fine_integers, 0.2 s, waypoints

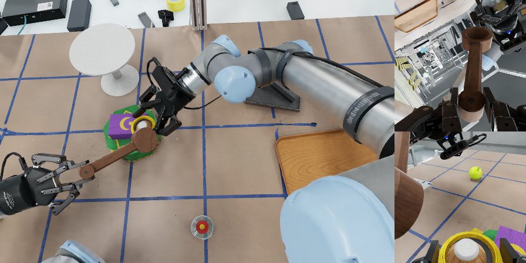R 480 163 174, -46 78 -43, 86 50 -1, 70. L 328 246 279, 31 -95 0, 83 27 48, 31. Camera 180 -19 796, 41 4 -91, -2 -100 -5
47956,16289,17399,-10382,-17994,-6475,6980,32779,24601,27876,12348,10193,-5936,3055

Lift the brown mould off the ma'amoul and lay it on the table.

51853,22144,14837,-10081,-17485,-6685,5985,32620,25424,24678,15436,7561,-2533,2038
